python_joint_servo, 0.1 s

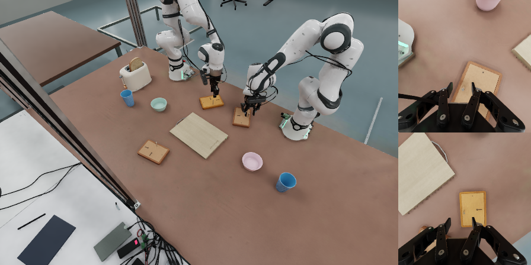R joints 55 1 20 -140 -2 142 117, 123 -61 135, 1 -1 -100, -64 -77 0, 61. L joints -39 -2 -47 -161 22 146 -151, 72 220 52, 23 22 -95, 72 -69 2, 56. Camera 1017 493 1056, -48 -37 -80, -60 80 -1
right.servo_j([0.952, 0.023, 0.357, -2.446, -0.028, 2.470, 2.040])
right.gripper.move(0.061)
left.servo_j([-0.676, -0.040, -0.812, -2.810, 0.391, 2.540, -2.633])
left.gripper.move(0.056)

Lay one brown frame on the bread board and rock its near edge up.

right.servo_j([0.949, -0.003, 0.358, -2.443, 0.022, 2.428, 1.982])
right.gripper.move(0.060)
left.servo_j([-0.654, 0.021, -0.804, -2.790, 0.466, 2.549, -2.665])
left.gripper.move(0.055)
